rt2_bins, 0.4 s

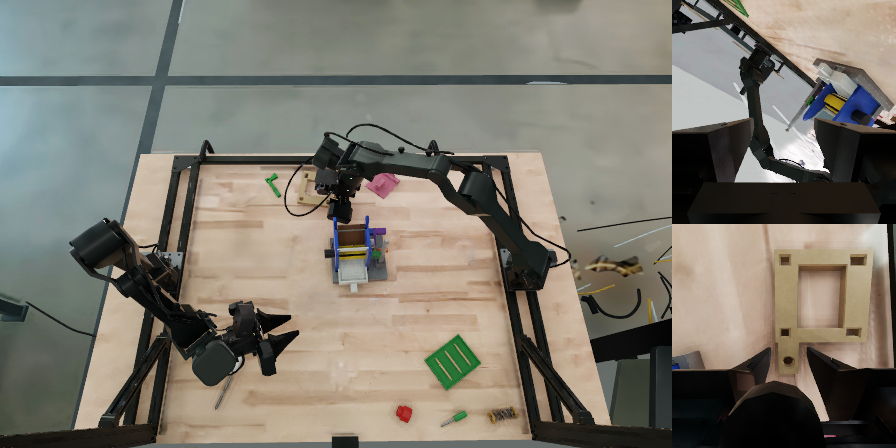R 233 14 21, 4 26 -97, 99 -16 0, 41. L -136 122 120, 35 -92 -20, 71 40 -58, 51. Camera -302 28 1027, 42 -1 -91, 0 -100 1

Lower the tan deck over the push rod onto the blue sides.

0 128 130 123 128 128 128 120 128 128 128 128 128 128 89
